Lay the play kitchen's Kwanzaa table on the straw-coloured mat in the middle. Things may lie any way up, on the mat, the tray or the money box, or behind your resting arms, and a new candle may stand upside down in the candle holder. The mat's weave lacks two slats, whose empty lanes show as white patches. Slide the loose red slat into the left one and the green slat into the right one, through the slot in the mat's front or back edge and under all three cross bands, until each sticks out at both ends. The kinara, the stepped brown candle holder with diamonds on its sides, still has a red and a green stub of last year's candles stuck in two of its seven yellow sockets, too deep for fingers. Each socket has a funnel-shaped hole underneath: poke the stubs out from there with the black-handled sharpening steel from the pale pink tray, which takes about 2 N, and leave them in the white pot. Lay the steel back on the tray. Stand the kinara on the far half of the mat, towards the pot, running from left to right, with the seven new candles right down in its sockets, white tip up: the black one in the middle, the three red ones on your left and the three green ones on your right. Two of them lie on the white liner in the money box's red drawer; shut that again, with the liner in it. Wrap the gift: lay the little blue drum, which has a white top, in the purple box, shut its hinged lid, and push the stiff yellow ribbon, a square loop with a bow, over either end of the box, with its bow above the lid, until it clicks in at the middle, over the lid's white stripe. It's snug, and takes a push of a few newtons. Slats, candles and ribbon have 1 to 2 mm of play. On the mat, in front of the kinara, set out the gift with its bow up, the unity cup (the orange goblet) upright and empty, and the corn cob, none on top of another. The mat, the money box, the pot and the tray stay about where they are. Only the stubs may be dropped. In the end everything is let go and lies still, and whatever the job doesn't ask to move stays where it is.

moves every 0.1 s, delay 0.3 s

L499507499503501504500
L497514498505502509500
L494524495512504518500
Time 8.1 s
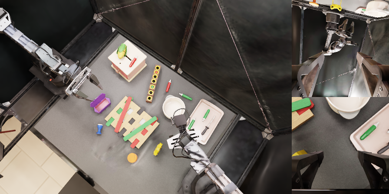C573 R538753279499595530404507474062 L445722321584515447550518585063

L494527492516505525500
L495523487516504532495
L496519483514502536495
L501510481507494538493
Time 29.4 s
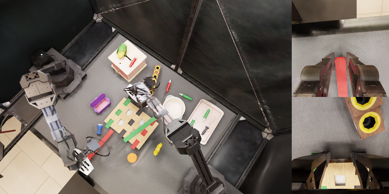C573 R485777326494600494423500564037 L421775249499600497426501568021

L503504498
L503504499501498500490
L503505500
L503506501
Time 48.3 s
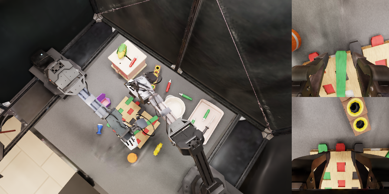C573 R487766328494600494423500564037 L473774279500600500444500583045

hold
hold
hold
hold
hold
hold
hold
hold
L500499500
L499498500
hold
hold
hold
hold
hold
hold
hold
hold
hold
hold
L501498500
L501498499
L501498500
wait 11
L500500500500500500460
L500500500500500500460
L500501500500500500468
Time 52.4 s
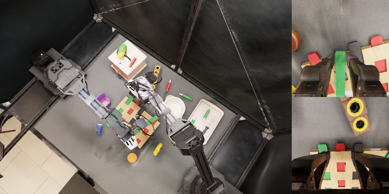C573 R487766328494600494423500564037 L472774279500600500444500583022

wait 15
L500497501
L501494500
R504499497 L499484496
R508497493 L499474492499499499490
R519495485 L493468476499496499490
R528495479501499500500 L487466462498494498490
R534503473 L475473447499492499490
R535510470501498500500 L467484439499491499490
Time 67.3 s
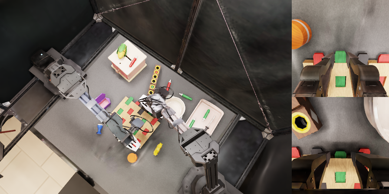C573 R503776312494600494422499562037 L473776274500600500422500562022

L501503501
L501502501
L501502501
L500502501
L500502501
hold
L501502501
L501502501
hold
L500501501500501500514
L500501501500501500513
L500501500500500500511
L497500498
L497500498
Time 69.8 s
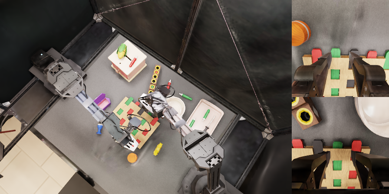C573 R504765310495599491421502561037 L469769275497600505419495558034

R515469445495495505505 L438502514525479488506
R515483440494494505500 L443505516524481485500
R516506443495495505500 L460505515518487487500
R516523447495496505500 L473506512513492490500
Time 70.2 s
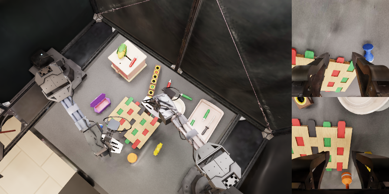C573 R507748298491599487419500559040 L449765275499596528406490533044

R515538460497498503500 L488505509507496495500
R514546469498499502500 L495504506504498498500
R510539481 L498503503
R508530489 L498503502
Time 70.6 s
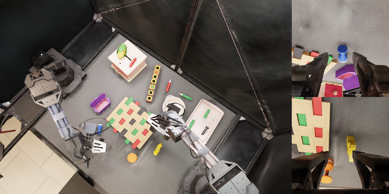C573 R512751278487597480415500553042 L436766279507589546401499516046

R505518496 L498503502
R503510498 L498503502
R501505501 L498503502
R502504500 L498503501
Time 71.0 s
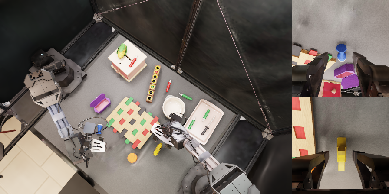C573 R515762271485597480415498552042 L436766280507588547401500514046

R501504501 L499502501
R501504501
R501502501
R501501501
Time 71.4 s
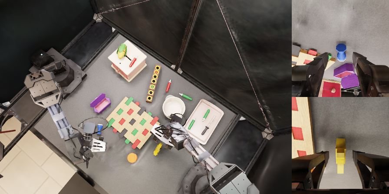C573 R516763270485597480415498553042 L435766280507587548401500514046

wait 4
R500503500 L500503501
R499507500 L500506503
R499515497 L501513507
R498521495 L502518510
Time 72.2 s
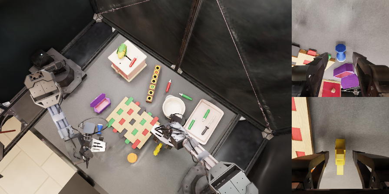C573 R516764270486597479415499552042 L435767281507587549401500514046

R497523494 L503520512500499500500
R497522493 L504520513
R497516493 L505515511
R498511495 L505510508
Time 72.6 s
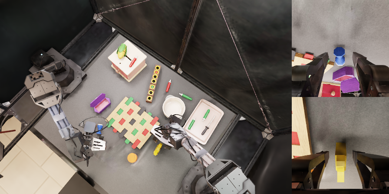C573 R515770270485597479415499553042 L434772283507587549401500515046

R499505496 L504505504
R499502496 L503503503
R499501496 L503501502
R499501497 L502501502
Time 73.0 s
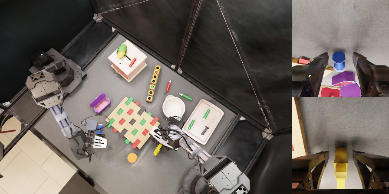C573 R515774269485597479415499553042 L435776285507587549401500515046

R499501497 L502501502
R499501497 L502501502
R500501497 L503501502
R500500498 L502500501
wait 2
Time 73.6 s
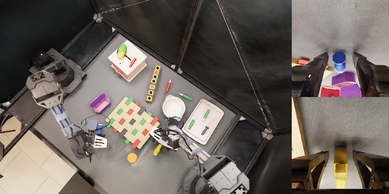C573 R515775268485597479415499553042 L436776286507587549401500514046

hold
R500500500500500499460 L500500500500500500460
R500500500500501499460 L500500500500499500460
R500500501500501500471 L500500500500499500467
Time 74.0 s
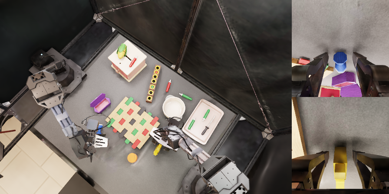C573 R514775268486597479415499553042 L436776286507587549401500514046

R500500501500500500479 L500500500500500500476
R500500501500500500479 L500500500500500500476
R500500501500500500479 L500500500500500500476
R500497501 L500496500
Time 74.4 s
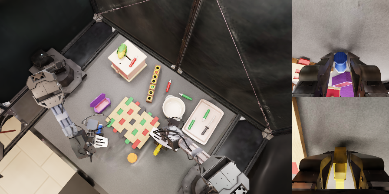C573 R514775268486597479415499553021 L436776286507587549401500514024

R500493501 L500493500
R500486501500504500490 L502481504500502503490
R499477502501507500490 L503470507499504506490
R499475502503518499490 L507461521495512515490
R499476500504527497490 L510458534493518522490
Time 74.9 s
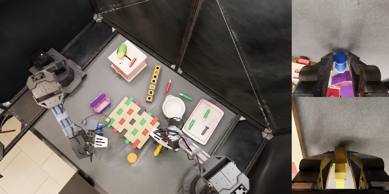C573 R515774267487597478416501553021 L435775287506586550401498514024

R500483496504536497490 L510463547489523527490
R502488493503540498490 L507471553486526530490
R503491493503542500490 L501480553481528528490
R504493493502543501490 L496486551478529526490
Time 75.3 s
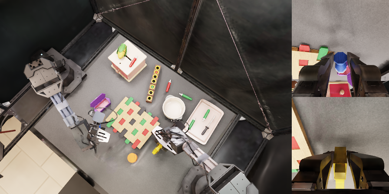C573 R515767268484597484432501574021 L438764295496589545408480532024

R504496493501541503490 L493498541480525519490
R503499494500539504490 L492507532482520514490
R503507495500529503490 L494512517488512507490
R502514495500520502490 L497513508493506503490
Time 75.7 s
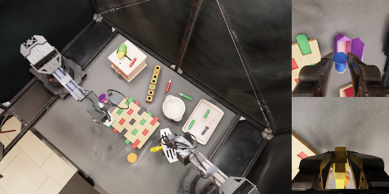C573 R516763265479598496481500598021 L438757314478593530437463568024

R502516497500510501490 L499508501497502500490
R502515497500504500490 L500504499
R501511497 L500502499
R501506498
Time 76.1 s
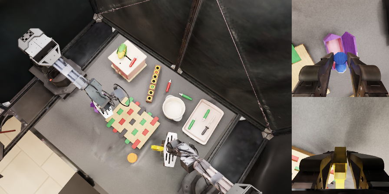C573 R517765264475597505515499599021 L437761320473594521451468581024

R501504498
R502503497
R502503497
R501503498
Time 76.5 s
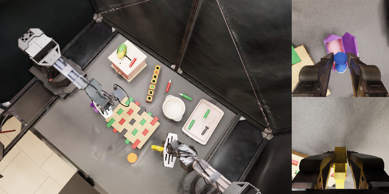C573 R517768264474596506517498599021 L437761320473594521451468581024

R501502498
hold
hold
hold
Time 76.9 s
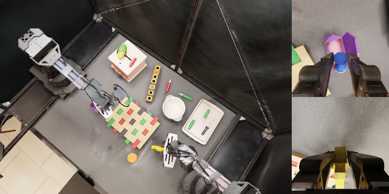C573 R517768264475597506517499599021 L437761320473594520451468581024

hold
R500502500 L501503500
R500505500 L501506500
R500510500 L501512500
R500513500 L500517500
R501514500 L499515501
R501513500 L499511501
R500510500 L500507501
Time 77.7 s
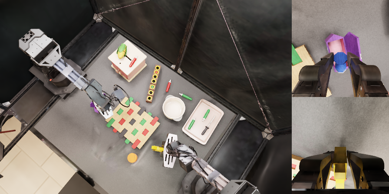C573 R517771264475597505518499598021 L437764320474594520451469582024

R501507500501499499490 L500504501
R501504500 L500503501
L500502501
L500502501
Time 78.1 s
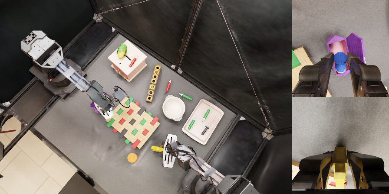C573 R517775264475597505517499598021 L437767320474594520451469582024

L500502501
hold
hold
hold
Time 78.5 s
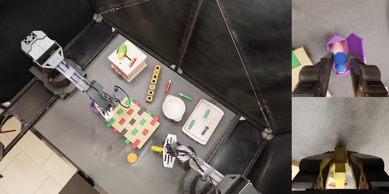C573 R517775264475597506517498599021 L437767320474594520451469582024

hold
R501501499499500500517 L500500501500501500514
R501501499499500500517 L500500500500501500511
R501501500500500500515 L500500500500500500509
hold
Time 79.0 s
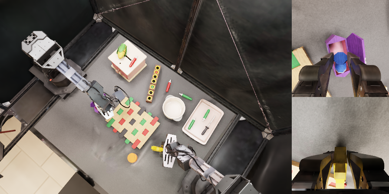C573 R517775264475597506516498599022 L437767320473594520451469582025

hold
hold
hold
R500495500 L500497499
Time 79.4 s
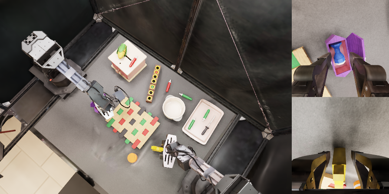C573 R517775264475597506517499599037 L437767320473594520452469582034

R501492500 L500495499
R501481500 L502486499
R502471501 L504477497
R501470502 L505469499497497496493
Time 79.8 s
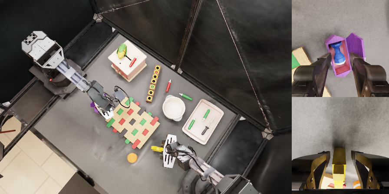C573 R517775263475597506516498599037 L437767320473594521452468582034

R501473504 L503466502496494492493
R499483504 L498473510493488487479
R499491505 L490483519492483484483
R498495505 L486498524491480482484
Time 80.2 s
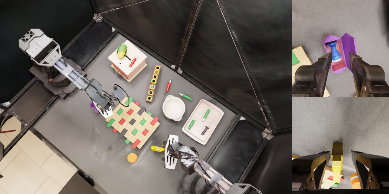C573 R519767262476597505515499599037 L436761321473594520451469581030

R497495505 L484508524490480482493
R497495505 L487516519492485487493
R497495505 L490520513494489490500
R498497504 L495518507497494495500
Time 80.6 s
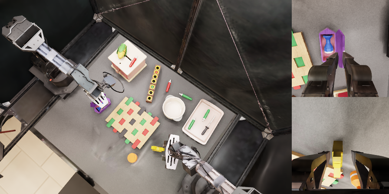C573 R519765262476597505515499599037 L432756328491599505428490569002

R498498502 L498514503499497498500
L499508501
L499505501
L500503501
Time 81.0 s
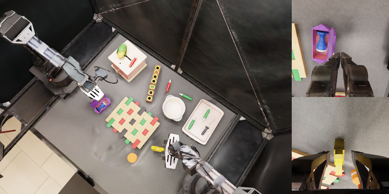C573 R519764263475597506516498599037 L430761331500600500422500563000

L500502500
L499502501
L499502501
L500502500
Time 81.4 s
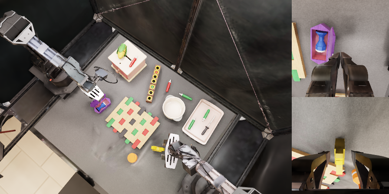C573 R518764263475597506516498599037 L430762331500600500422500562000

hold
hold
hold
hold
L502500498
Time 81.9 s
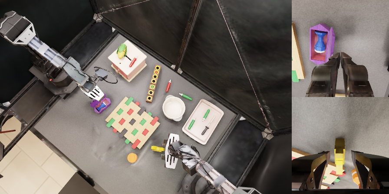C573 R518764263475597506516498599037 L430763331500600500421500562000

L504500497
L507500493500501500500
L512498489
L516497485
L517497482499502499500
L516499481499502498500
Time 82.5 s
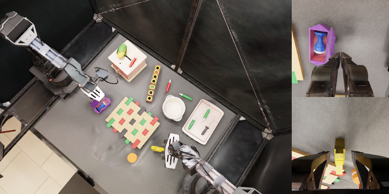C573 R518764263475597506516498599037 L430763331498600501421498562000

L516499481498502498500
L515503482
L515504483
L512507484
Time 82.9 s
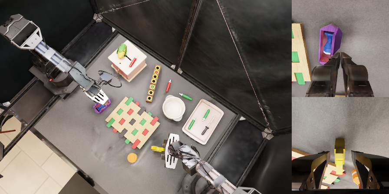C573 R518764263475597506516498599037 L435764327498600501422498562000

L511508485
L508506488
L506504490
L505501493
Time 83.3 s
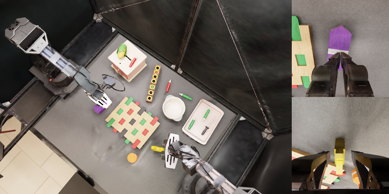C573 R518764263475597506516498599037 L439767323498600501422498563000

L504500493
L503500494
L503499494
L503499494
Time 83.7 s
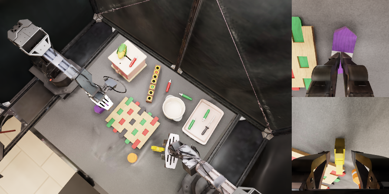C573 R518764263475597506516498599037 L440769322499600500422499563000

L503499494
L502500495
L501500496
L501500497
L500500497
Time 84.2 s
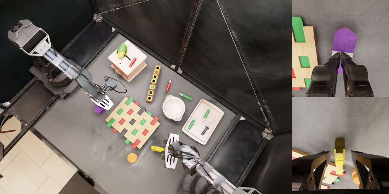C573 R518764263475597506516498599037 L441769321499600500422499563000

L500499497
L500499498
hold
hold
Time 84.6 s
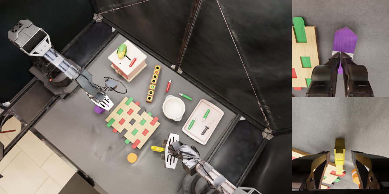C573 R518764263475597506516498599037 L441769321500600500422500563000

hold
hold
R498491502 L499497501
R495481504499499501500 L499493501
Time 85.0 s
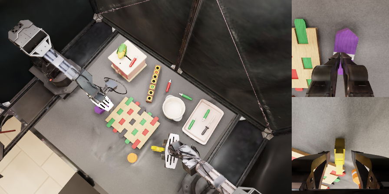C573 R518764263475597506516498599037 L441769320500600499422500563000

R493461503499496499500 L500485502500500501514
R493445501499494497500 L501475503500500501506
R501443493502486489506 L505475507497503504526
R507449484504479482506 L509478512495505508522
R514467481507471475510 L515492519490506511540
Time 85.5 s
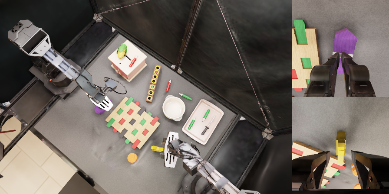C573 R517755264475597505514499599037 L440767320498600500422499563005

R518482484510467470507 L517503522487507512531
R516494491513465468509 L515508519487504509523
R512499496516465468506 L512507514489502506508
R506500501518464469508 L507502507494500502500
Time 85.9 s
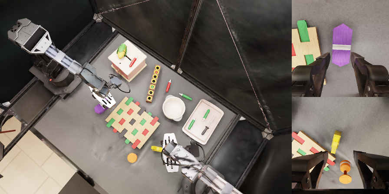C573 R520740259496600506487494599046 L443763323488599493430497571047

R500500505520464470505 L505498504
R493500506522464472507 L504496502
R487500506524463473505 L503495502
R479506503525463475500 L503496502
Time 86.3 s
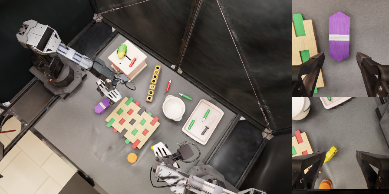C573 R523739258525592529445489583056 L446766328480597483432499574061

R472511500527463477500 L503496502
R471529496523468482500 L502496502
R473543494520472487500 L501496502
R487557495512482491500 L502497501
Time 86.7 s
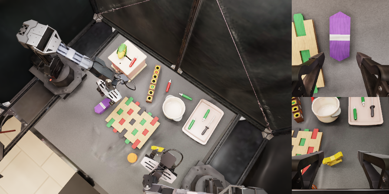C573 R515741258528566569410493543061 L446766328480597483432499573061

R500563496506488494500
R509551499502494496500
R512537500500497496500
R509519501500499497500
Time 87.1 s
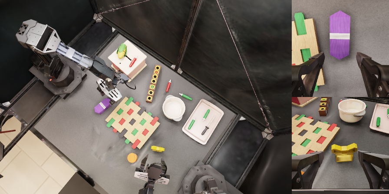C573 R508757256517551584402497521061 L446766328481597483432500573061

R507508501
R506501501
R505500501
R505499501
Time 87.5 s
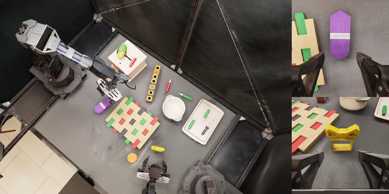C573 R509769256515551584402500518061 L447765328481597482432500573061

R505499501
R504499501
R502499500
hold
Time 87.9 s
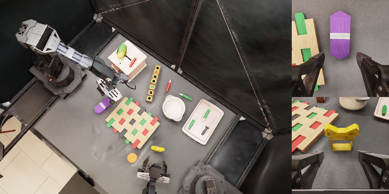C573 R510769256516551584402500518061 L447765328481597482432500573061

hold
hold
hold
R501501504 L500504499
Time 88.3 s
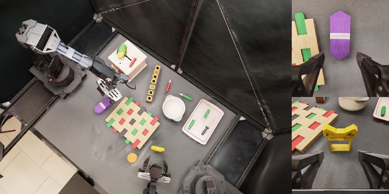C573 R510769256516551585402501518061 L447765328481597482432500573061

R501503507 L500507498
R502507514 L498515497500501500500
R504511521 L496523496500502501500
R505513523 L493527496
R506513522 L490527495501502502500
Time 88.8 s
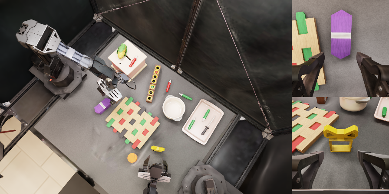C573 R510769257515550585401500517061 L447766328482597482432501573061

R504510515 L490521496
R503507511 L489516497
R502504506 L490511499
R502502503 L491507500
